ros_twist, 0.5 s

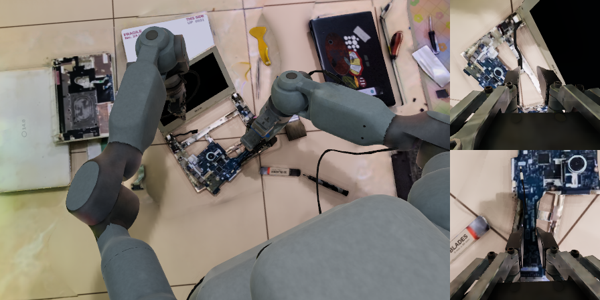R 306 -95 23, -15 40 -91, 94 34 0, 18. L 459 34 117, -28 1 -96, 88 -40 -26, 21. Camera 138 70 1356, 15 -7 -99, -44 -90 0

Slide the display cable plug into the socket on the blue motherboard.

right_twist: {linear: {x: 0.000, y: 0.000, z: 0.000}, angular: {x: 0.00, y: 0.00, z: 0.00}}
right_gripper: {position: 0.000}
left_twist: {linear: {x: -0.022, y: -0.012, z: -0.014}, angular: {x: 0.00, y: 0.05, z: 0.08}}
left_gripper: {position: 0.022}
